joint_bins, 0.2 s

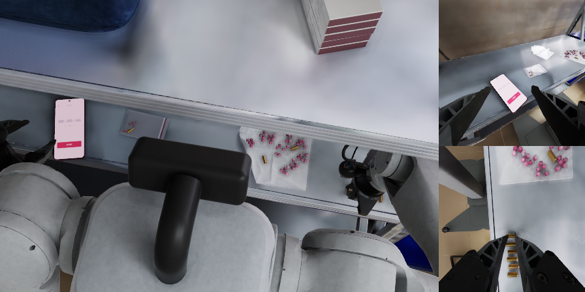R joints -88 -34 58 -91 -18 16 61, 291 -297 11, 1 19 -98, 100 -8 -1, 18. L joints 121 -84 -142 -102 6 8 -73, 254 399 139, 74 -33 -59, -41 -91 0, 82. Camera -87 -63 1232, 33 6 -94, 19 -98 0

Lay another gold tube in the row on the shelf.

127 128 128 126 127 130 126 102 128 128 128 128 128 128 128 255
